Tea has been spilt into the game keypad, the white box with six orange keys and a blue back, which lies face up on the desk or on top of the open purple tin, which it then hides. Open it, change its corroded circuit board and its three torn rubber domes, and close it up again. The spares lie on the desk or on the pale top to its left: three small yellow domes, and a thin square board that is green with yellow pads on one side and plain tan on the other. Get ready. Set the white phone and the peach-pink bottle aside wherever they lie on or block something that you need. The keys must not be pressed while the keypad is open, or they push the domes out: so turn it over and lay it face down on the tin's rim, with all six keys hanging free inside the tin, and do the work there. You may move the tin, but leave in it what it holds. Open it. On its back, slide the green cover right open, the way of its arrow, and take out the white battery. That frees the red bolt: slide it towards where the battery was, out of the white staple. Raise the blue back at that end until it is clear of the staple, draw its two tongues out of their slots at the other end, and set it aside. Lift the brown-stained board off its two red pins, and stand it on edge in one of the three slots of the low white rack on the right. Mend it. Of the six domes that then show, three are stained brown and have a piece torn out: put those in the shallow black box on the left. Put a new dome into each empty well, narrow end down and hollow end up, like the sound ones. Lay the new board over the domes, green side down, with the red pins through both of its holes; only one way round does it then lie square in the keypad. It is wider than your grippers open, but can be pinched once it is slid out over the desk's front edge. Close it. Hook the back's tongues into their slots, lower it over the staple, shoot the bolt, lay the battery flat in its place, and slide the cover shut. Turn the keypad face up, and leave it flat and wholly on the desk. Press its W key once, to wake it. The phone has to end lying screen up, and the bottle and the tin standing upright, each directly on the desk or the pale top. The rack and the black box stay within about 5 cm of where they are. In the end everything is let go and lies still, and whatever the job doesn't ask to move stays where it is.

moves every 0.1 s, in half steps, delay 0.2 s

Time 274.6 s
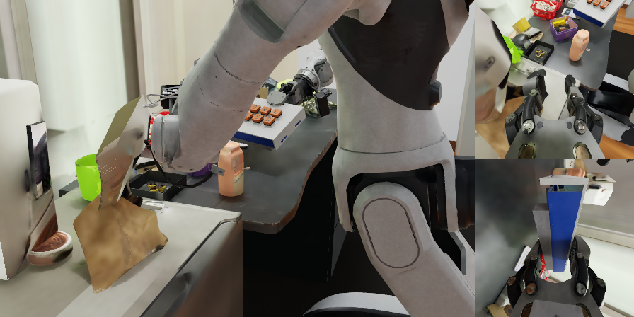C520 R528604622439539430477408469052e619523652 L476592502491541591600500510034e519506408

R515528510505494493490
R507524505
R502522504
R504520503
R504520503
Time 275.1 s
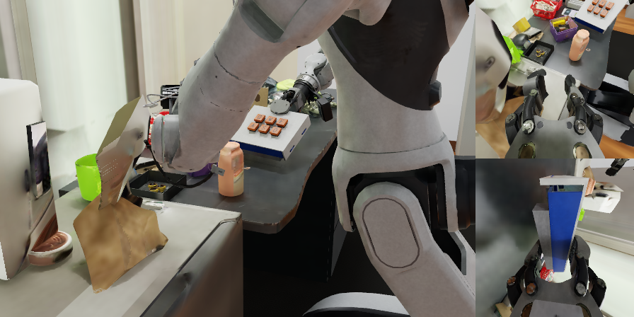C520 R531611624445544429475410464052e617526652 L476592502491541591600500510034e519506408

R504520503
R504518503
R505514502
R505512502
R504512503
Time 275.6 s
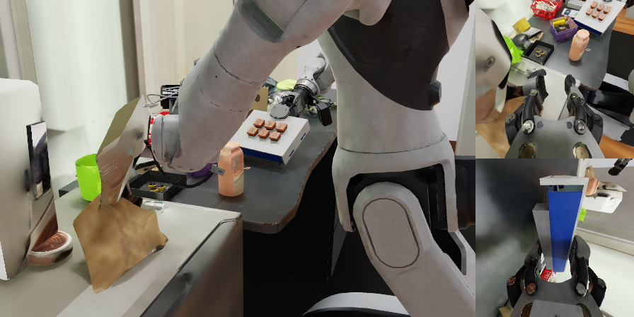C520 R531614624445544429475410464052e616528652 L476592502491541591600500510034e519506408

R504510503
R504506500
R504504500
R504504500
R503504501
hold
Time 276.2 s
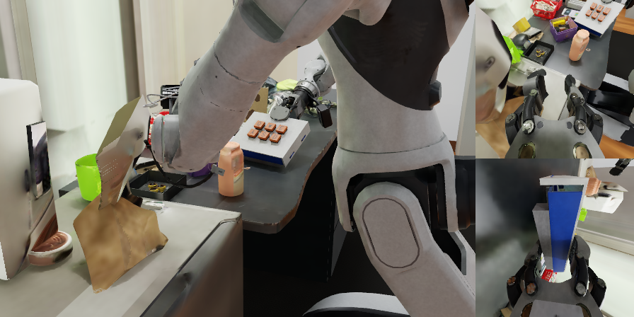C520 R531615624445544429474410464052e616529652 L476592502491541591600500510034e519506408

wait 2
R504506503500502500540
R506510506500502500540
R507512508499500498540
R505512504499500498532
R505512504500500500518
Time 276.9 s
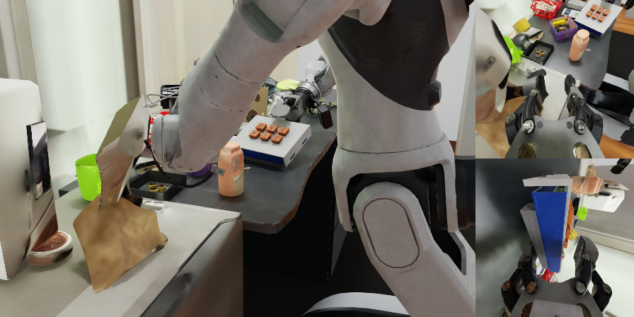C520 R532617625445544429474410465085e616530652 L476592502491541591600500510034e519506408

R505512504500500500508
R506512506
R506510503
R505512504
R505512504
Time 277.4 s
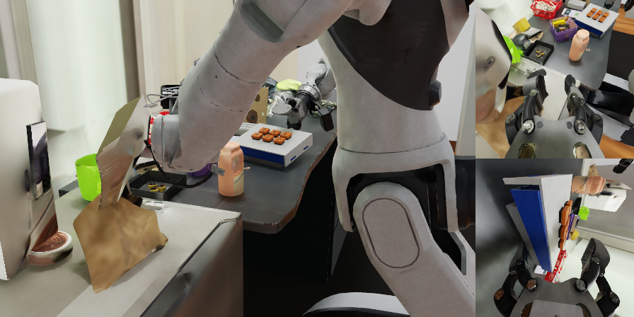C520 R533619627444544430473410465110e615531652 L476592502491541591600500510034e519506408

R510510510
R514506513
R516504517
R518504517
R517504518
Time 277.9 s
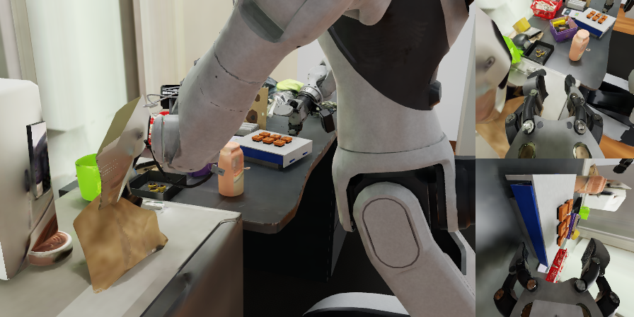C520 R534620628444543429474410465110e614532652 L476592502491541591600500510034e519506408

R516504517
R516504517
R517504518
R520490521
R522474524
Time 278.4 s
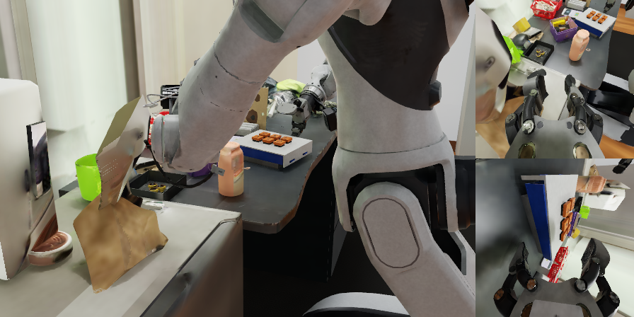C520 R538621633444543429474410465110e615532652 L476592502491541591600500510034e519506408

R513482516
R505496504
hold
hold
R497492499512498489460
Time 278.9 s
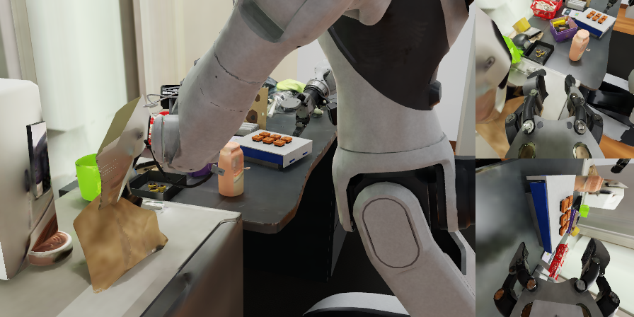C520 R541617636444544430473410465110e617528652 L476592502491541591600500510034e519506408

R495486498522498477460
R490478485526498477460
R495484466529498478460
R501486452527498479460
R505488447527496479460
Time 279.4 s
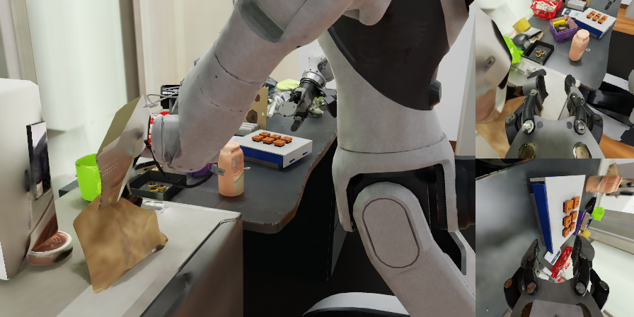C520 R540616634455566440457425449051e620519652 L476592502491541591600500510034e519506408

R510492442528496480465
R511494440528496480479
R514496438528496480500
R511496437529496482500
R517500434528496480500
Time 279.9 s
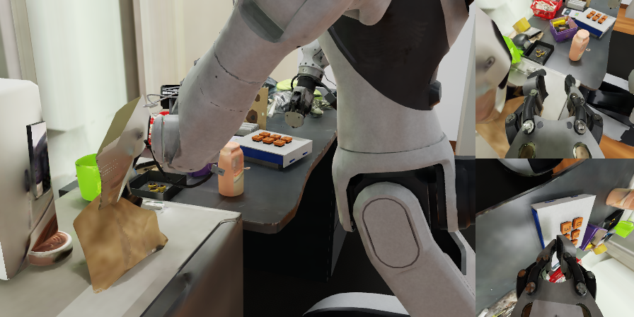C520 R543616621472588461444452432000e622514652 L476592502491541591600500510034e519506408

R515500431527496483500
R505496454516496491500
R505498459512496493500
R510504467519498490500
R511502453508496493500
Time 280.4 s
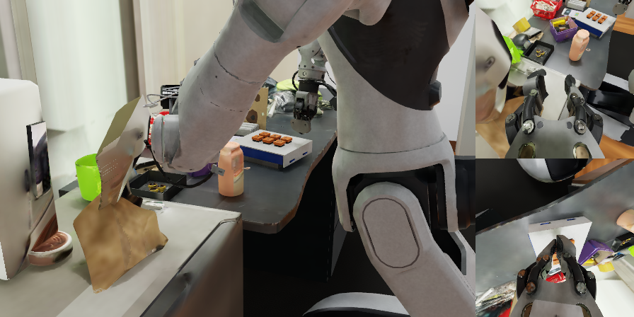C520 R547616609486597480440475424000e619520653 L476592502491541591600500510034e519506408

R504500473506498494500
R504502491504498498500e465474515
R496496500508500498500e449460519
R497496495513500495500e400436525
R500498496517500493500e375426522
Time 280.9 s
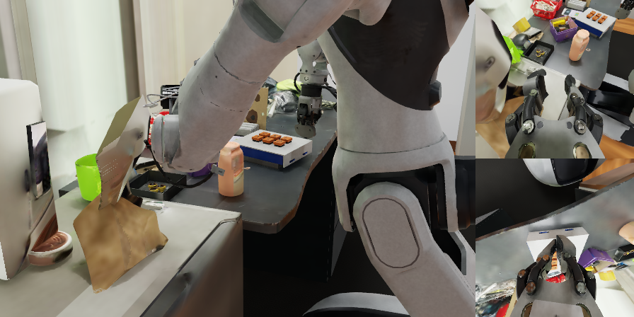C520 R550617602491599485440483422000e612523654 L476592502491541591600500510034e519506408

R506500503522500490500e376428515
R511502517525500491500e395438507
R507500512518496495500e428464498
R504500495510496497500
R504502491507498496500
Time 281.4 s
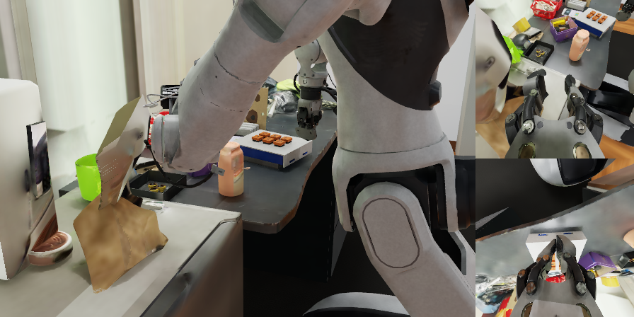C520 R550617599497600495438494421000e591514657 L476592502491541591600500510034e519506408

R505504488504498495500
R501502493
Re475486495
Re482486496
R498500505
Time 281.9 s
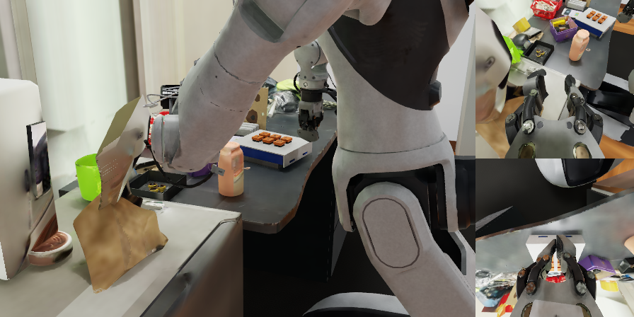C520 R551618597500600499439499421000e583512656 L476592502491541591600500510034e519506408

R500500504
R499500503
hold
hold
hold
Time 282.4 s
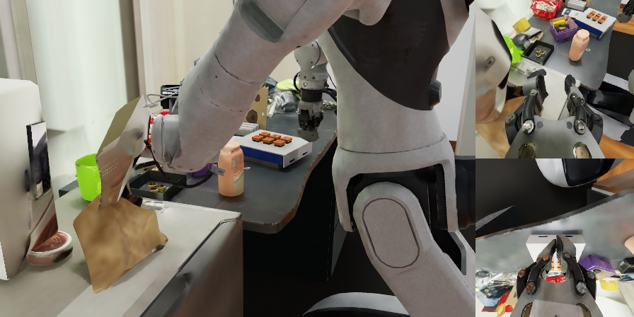C520 R551617597499600500440499420000e580511655 L476592502491541591600500510034e519506408

hold
R499522503
R502540504
R506534503
R506528503e457490487
R502526504e449482485
R501522511
R501518506
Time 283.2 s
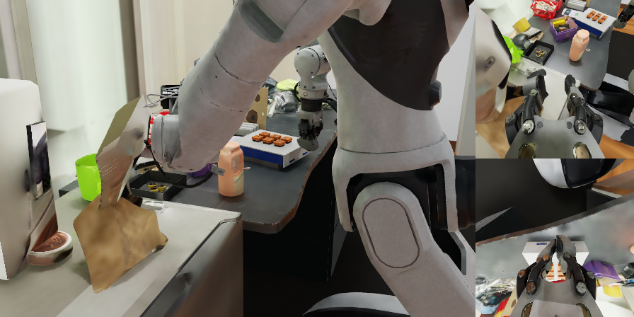C520 R552625597499600499439499421000e575512654 L476592502491541591600500510034e519506408

R501516502e468494488
R499510503e465484485
R496504509
R493502508
R492500507
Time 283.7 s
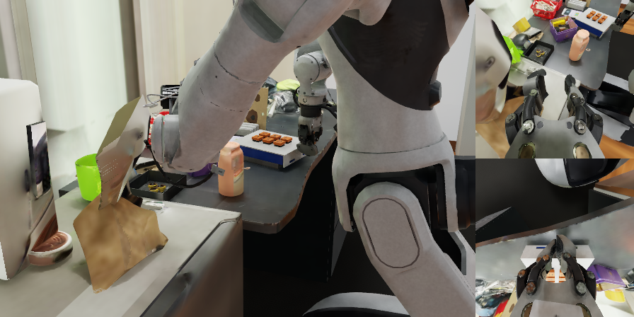C520 R551628598499600500440499420000e567509651 L476592502491541591600500510034e519506408

R489500506e478484489
R489500506e475482486
R493500508
R496500505
hold
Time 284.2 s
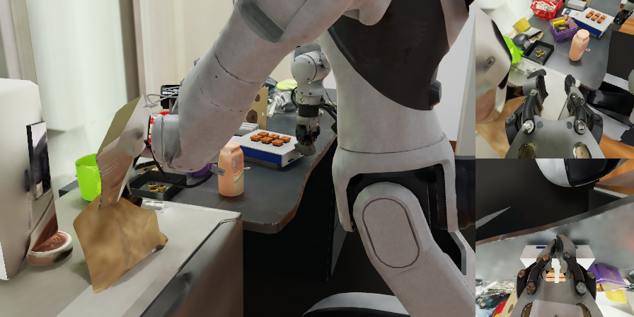C520 R550629599500600500440499420000e565506650 L476592502491541591600500510034e519506408

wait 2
R502470499
R506440494
R491428505
R476428520e523420492
R459458538499500498500e505430484
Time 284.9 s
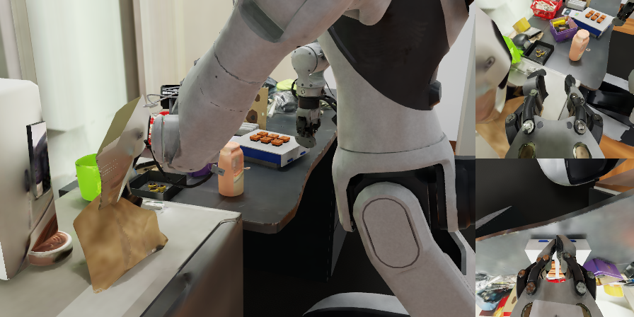C520 R550621600500600500440500420000e567501650 L476592502491541591600500510034e519506408

R453486548
R447498554499500498500
R451498549498502496500
R455498547498502496500
R464500538e482486487
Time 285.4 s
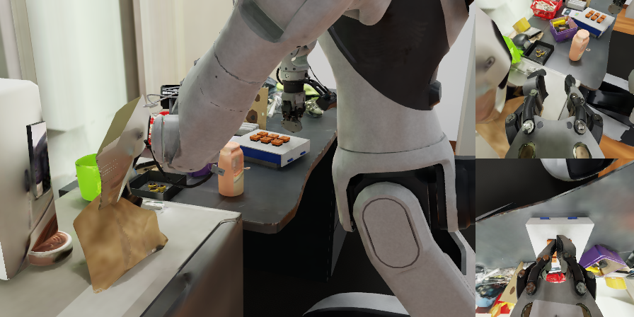C520 R539614611503600497439500420000e569489647 L476592502491541591600500510034e519506408

R471500531499500498500e482490487
R486500517
R487500514
R489502513
R487502514499500498500
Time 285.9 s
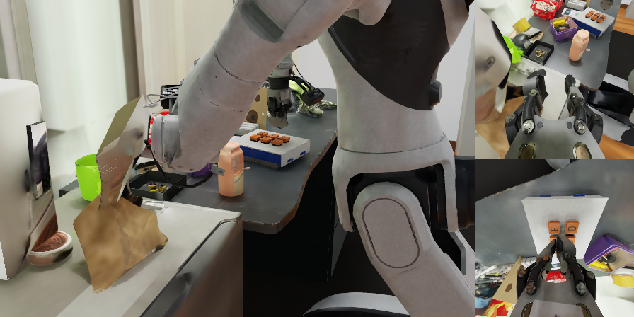C520 R532614617504600496439500421000e566486645 L476592502491541591600500510034e519506408

R492502511
R493502508
R495502507
R495502507498500496500
R495502507
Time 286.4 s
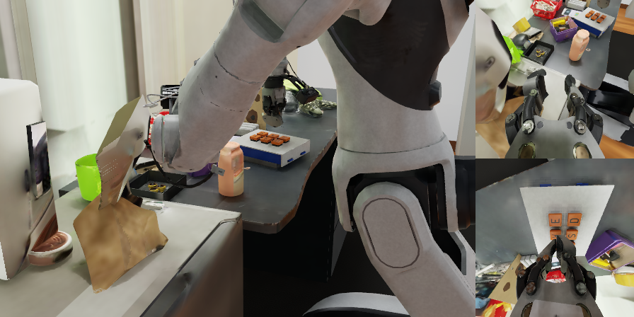C520 R529614620505600496439500421000e565486645 L476592502491541591600500510034e519506408

R496502505
hold
hold
hold
hold
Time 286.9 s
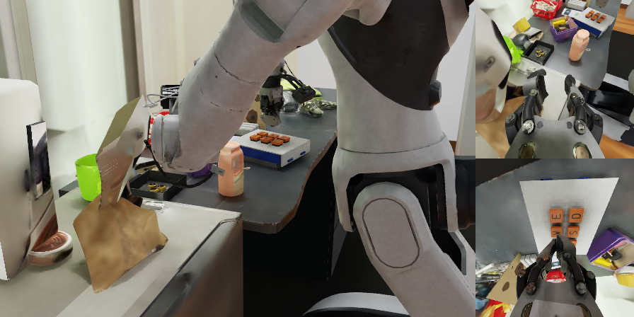C520 R528614622506600495439500421000e564487644 L476592502491541591600500510034e519506408

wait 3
R500510500
R500520500
R498522501500498500500
R498518501
R498514501
R499510503
R498508501
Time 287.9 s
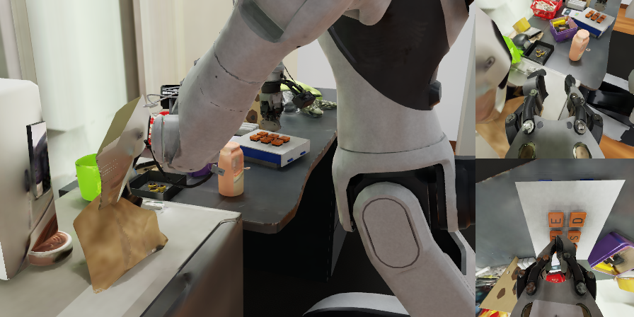C520 R528618621506600495440500420000e562489644 L476592502491541591600500510034e519506408

R498508501
R500510500
R501510502
R499506503
hold
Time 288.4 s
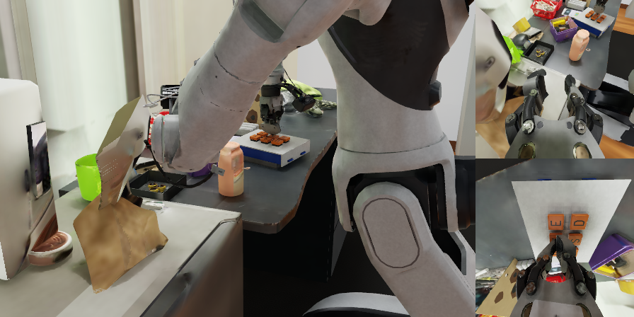C520 R528620621506600495440500420000e561491644 L476592502491541591600500510034e519506408

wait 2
R498494501
R498488501
R499484503
R501482502
R501458502502500499540
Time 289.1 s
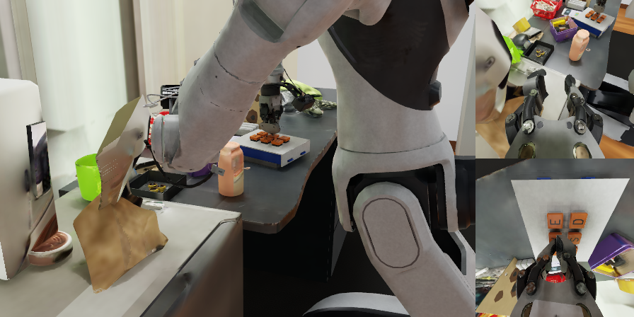C520 R527619621506600495440499420000e562489644 L476592502491541591600500510034e519506408

R501434502502500499540
R497422504501500502540
R497422504501500502530
R497454504501500502517
R497486504501500502507e514496504
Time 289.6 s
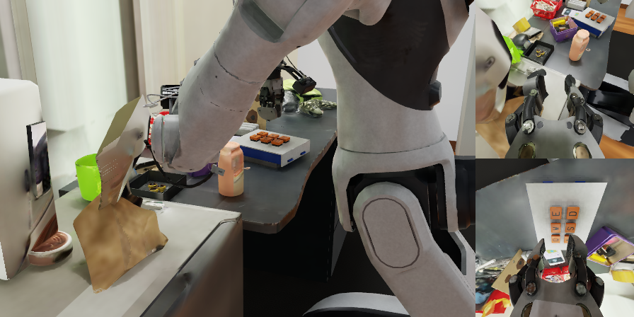C520 R528605621507600495441500420048e567482643 L476592502491541591600500510034e519506408

hold
hold
hold
hold
hold
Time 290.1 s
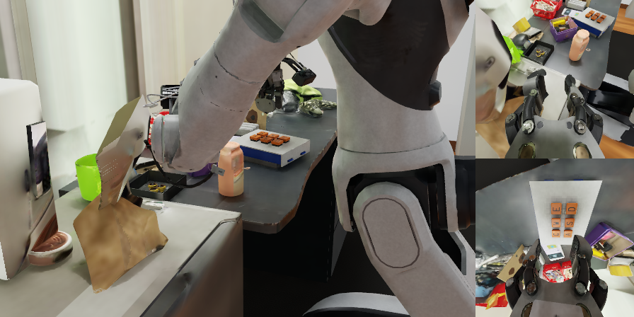C520 R527602622506600496441500419060e570479643 L476592502491541591600500510034e519506408

hold
hold
hold
hold
hold
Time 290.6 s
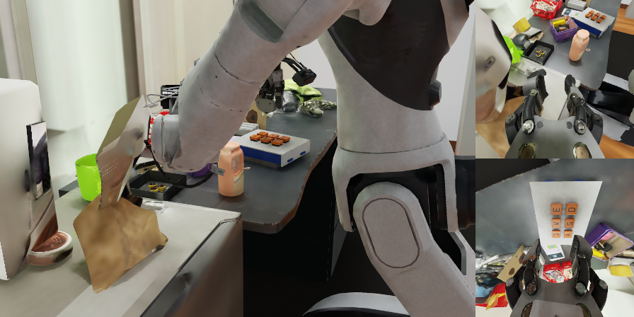C520 R527602622506600496441500420060e570479643 L476592502491541591600500510034e519506408

hold
hold
hold
hold
hold
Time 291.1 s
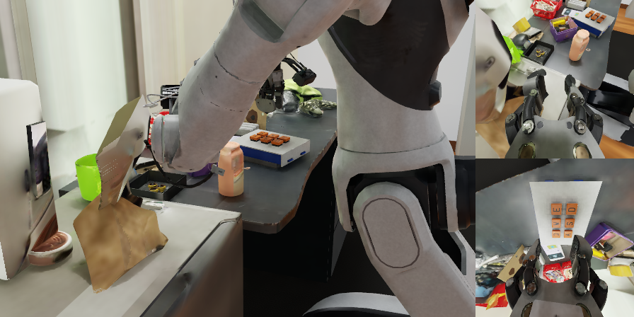C520 R527602622506600496441500420060e570479643 L476592502491541591600500510034e519506408

done
